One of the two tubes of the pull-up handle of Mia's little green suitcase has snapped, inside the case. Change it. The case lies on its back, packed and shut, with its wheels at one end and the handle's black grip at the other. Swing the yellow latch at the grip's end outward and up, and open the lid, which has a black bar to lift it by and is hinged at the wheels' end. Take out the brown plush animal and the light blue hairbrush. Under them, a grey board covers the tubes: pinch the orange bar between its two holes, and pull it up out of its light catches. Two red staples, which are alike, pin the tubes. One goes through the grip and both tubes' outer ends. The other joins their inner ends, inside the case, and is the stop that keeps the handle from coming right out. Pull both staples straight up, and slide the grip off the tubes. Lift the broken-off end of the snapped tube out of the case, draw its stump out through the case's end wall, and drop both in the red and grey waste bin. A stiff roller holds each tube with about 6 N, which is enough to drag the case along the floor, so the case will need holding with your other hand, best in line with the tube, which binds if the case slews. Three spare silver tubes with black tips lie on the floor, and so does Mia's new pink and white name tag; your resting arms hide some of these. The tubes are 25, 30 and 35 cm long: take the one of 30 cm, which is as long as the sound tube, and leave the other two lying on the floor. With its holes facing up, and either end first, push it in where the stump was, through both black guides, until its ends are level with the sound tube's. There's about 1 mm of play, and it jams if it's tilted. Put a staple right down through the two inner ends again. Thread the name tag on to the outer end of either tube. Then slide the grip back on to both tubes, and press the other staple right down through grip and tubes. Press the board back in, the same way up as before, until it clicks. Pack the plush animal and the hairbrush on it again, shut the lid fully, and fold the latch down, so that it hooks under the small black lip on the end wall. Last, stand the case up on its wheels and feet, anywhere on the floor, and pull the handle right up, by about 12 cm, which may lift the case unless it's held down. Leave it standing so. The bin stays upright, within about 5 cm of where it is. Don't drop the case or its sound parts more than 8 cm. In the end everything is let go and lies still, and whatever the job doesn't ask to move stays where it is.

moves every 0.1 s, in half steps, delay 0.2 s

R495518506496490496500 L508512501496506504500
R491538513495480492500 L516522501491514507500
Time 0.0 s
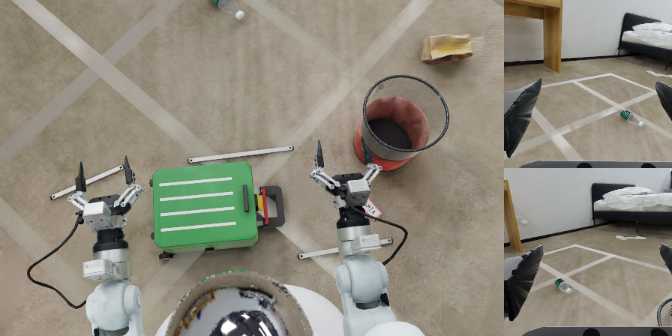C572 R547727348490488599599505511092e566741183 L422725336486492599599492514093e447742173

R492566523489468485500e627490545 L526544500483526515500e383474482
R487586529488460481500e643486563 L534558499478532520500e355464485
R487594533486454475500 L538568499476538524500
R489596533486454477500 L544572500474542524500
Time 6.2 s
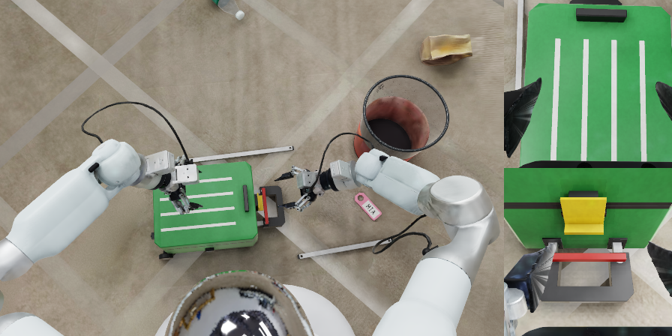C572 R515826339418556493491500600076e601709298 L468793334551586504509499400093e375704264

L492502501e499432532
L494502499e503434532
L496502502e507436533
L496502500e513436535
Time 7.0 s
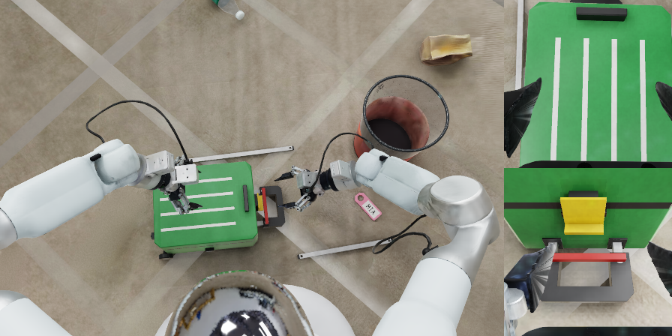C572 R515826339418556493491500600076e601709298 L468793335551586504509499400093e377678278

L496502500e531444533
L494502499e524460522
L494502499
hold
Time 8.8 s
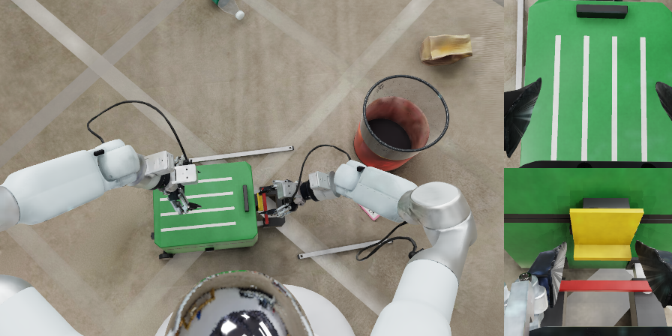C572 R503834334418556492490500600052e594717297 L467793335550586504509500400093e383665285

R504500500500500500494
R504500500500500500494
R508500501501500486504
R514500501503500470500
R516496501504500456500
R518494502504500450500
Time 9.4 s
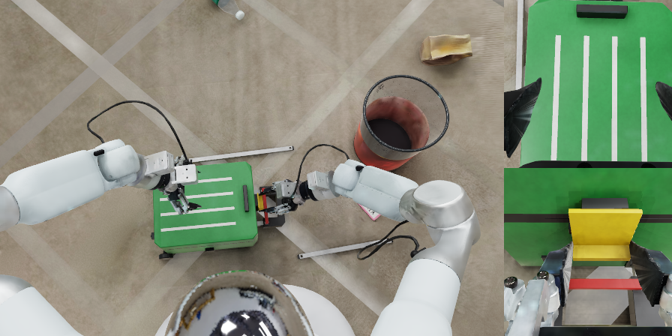C572 R503834334421561492490500600046e595714298 L467793335550586504509500400093e383665285

R518490502505500448500
R518490502505500448500
R516488501507498448500
R514488501507498448500
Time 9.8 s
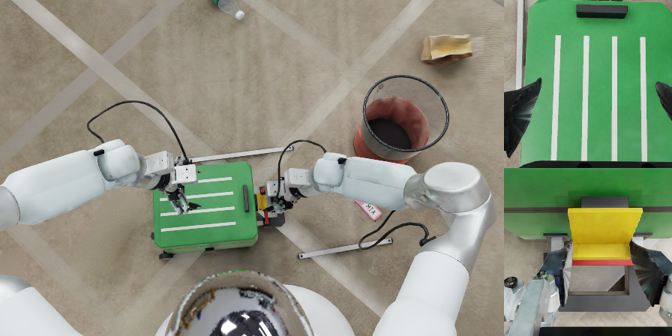C572 R507834334448585494491501600046e596702304 L467793335550586504509500400093e383665285

R512488501505498460516
R508492501503498470517
R504496500501500486514
R494496499500500498505
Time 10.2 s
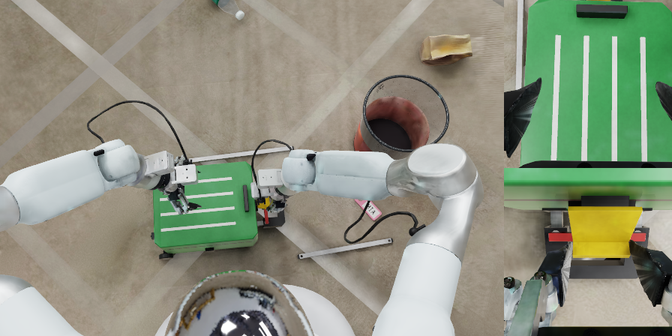C572 R510833335478597498491500600052e589696311 L467793335550586504509500400093e383665285

Re495492506
Re493492505
hold
hold
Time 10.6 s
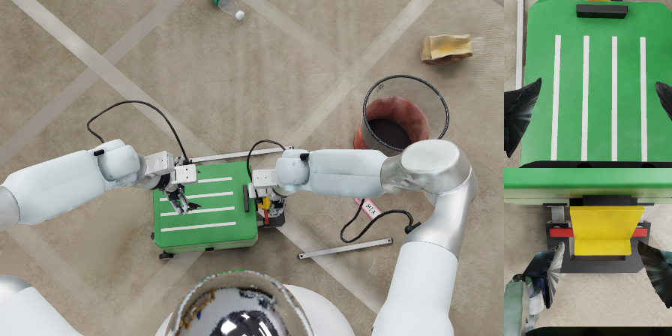C572 R510832335481598498491501600061e586694312 L467793335550586504509500400093e383665285

hold
R510466503
R520432504500500502500
R553406509498500520506
R580402505497500534506e624422437
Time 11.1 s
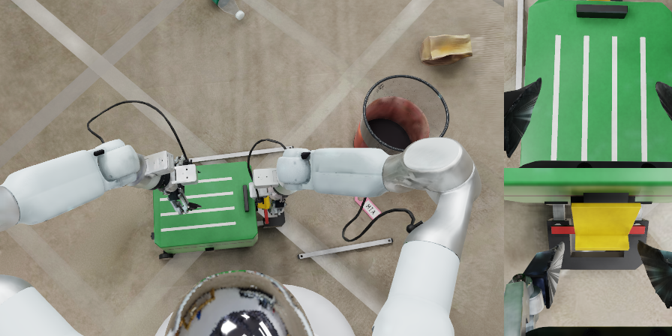C572 R511828335481598498491500600061e589691311 L467793335550586504509500400093e383665285

R606410507497502534507e626430417 L522514498500500504500
R592412504497500534505 L542526498499500506500
R568436504498502526500 L575542491499502510500
R550460506499502516500 L589552492499500514500
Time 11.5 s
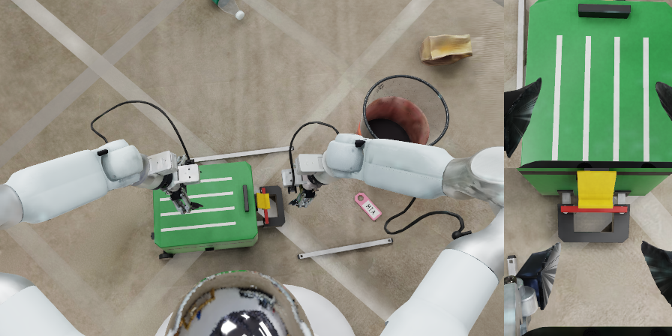C572 R525809336459591495490500599068e609678301 L469795335549587505509500400093e386666288

R520480502499500506500 L597552490499502512500
R512494505 L587550494499500512500
L558538497499500508500
L540524500499500506500
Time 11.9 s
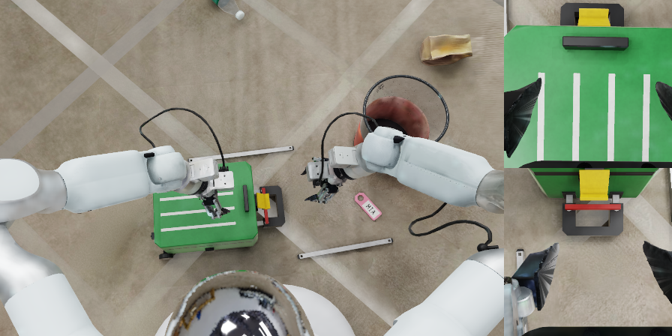C572 R533801337450587495491500600070e618675292 L487805333541591504509500400093e398672298

L512514505
L508504503
hold
hold
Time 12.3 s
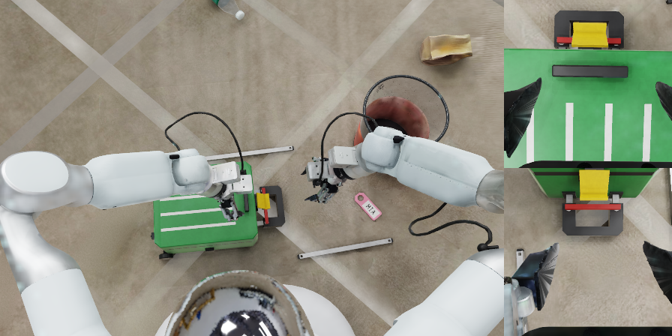C572 R533801337451587495490500600070e618675292 L494809333538593503509500400093e406677303

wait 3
L508518503
L516534505
L520542506
L519540510
L511524509500500498460
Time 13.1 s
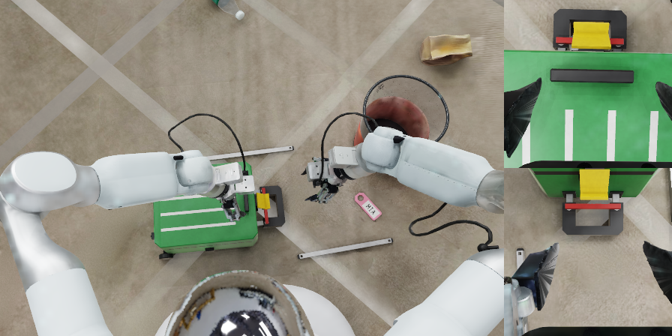C572 R534801337451587495490500600070e618675292 L496814333537593503509500400093e408680304

L504508504500500498460
L500498504500500500460
L500498500500500500460
L500498500500500500460
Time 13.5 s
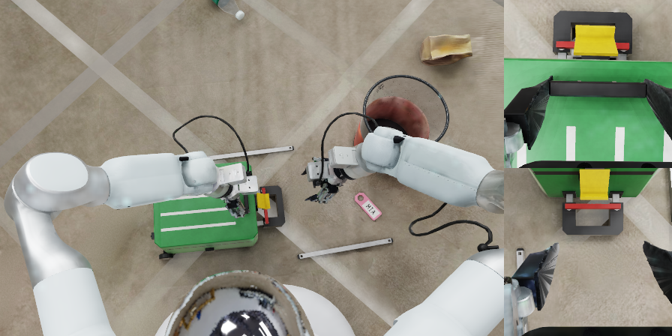C572 R534801337451587495490500600070e618675292 L498818334538593503509500400076e411683305

L500498500500500500460
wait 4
L490462499501502484490
L480426498503502468490
L464398497504500456490
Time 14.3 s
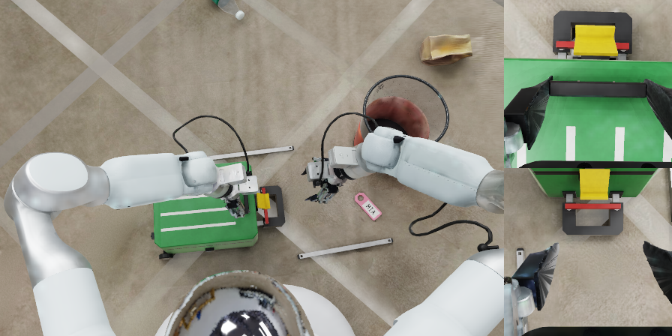C572 R534801337451587495490500600070e618675292 L497816334540592503509500400076e408682303

L454390496504500452490
L440390495504500450490
L432394496504500450490
L420404495504500458490
